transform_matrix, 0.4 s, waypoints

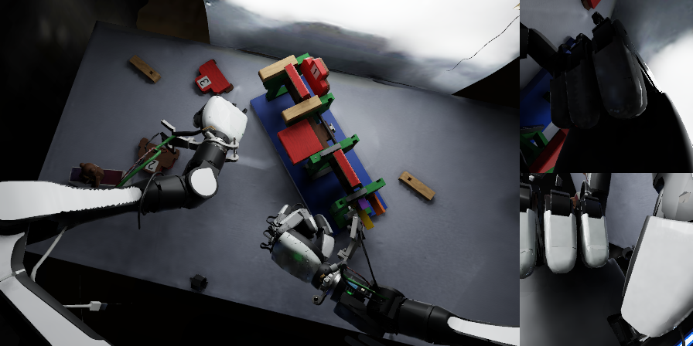R 317 -3 134, 45 14 -88, -1 -99 -17, 45, tips 43 108 72, 47 37 78, 26 78 11, 41 75 -2, 54 74 -18. L 448 223 68, -2 -16 -99, 99 -14 0, 12, tips 40 -90 73, 39 -51 75, 23 -72 15, 36 -75 1, 52 -72 -12. Camera 174 47 985, 24 6 -97, 25 -97 0
right matrix: 0.893 -0.015 0.450 0.317 -0.088 -0.986 0.143 -0.003 0.441 -0.167 -0.882 0.134; gripper: 0.045; thumb: 0.043 0.108 0.072; index: 0.047 0.037 0.078; middle: 0.026 0.078 0.011; ring: 0.041 0.075 -0.002; little: 0.054 0.074 -0.018
left matrix: 0.134 0.991 -0.025 0.448 0.978 -0.136 -0.158 0.223 -0.160 -0.003 -0.987 0.068; gripper: 0.012; thumb: 0.040 -0.090 0.073; index: 0.039 -0.051 0.075; middle: 0.023 -0.072 0.015; ring: 0.036 -0.075 0.001; little: 0.052 -0.072 -0.012

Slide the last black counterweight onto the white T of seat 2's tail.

right matrix: 0.842 0.043 0.538 0.366 0.166 -0.969 -0.182 0.018 0.513 0.243 -0.823 0.131; gripper: 0.050; index: 0.047 0.038 0.078
left matrix: 0.580 0.811 -0.077 0.462 0.783 -0.581 -0.223 0.094 -0.226 0.069 -0.972 0.164; gripper: 0.000
